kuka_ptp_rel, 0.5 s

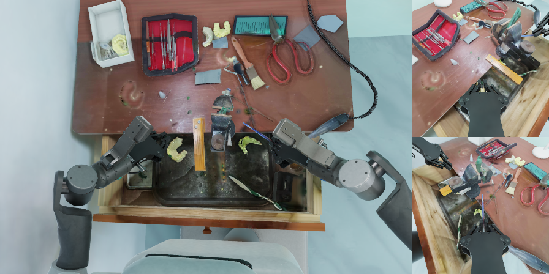R joints -13 61 -22 -132 34 37 15, 297 -103 34, 40 61 -69, 84 -55 0, 6. L joints 31 26 -10 -132 5 44 -52, 314 171 29, 50 -51 -70, -72 -70 0, 9. Camera 166 -68 952, 16 14 -98, 1 -99 -14

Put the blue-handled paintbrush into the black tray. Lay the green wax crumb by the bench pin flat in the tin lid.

R: PTP_REL {A1 2.86, A2 -14.20, A3 -15.82, A4 3.30, A5 -11.51, A6 16.35, A7 -10.13}
R: GRIP(0.0)
L: PTP_REL {A1 5.72, A2 -3.26, A3 0.91, A4 4.81, A5 5.78, A6 3.28, A7 7.38}
L: GRIP(5.3)
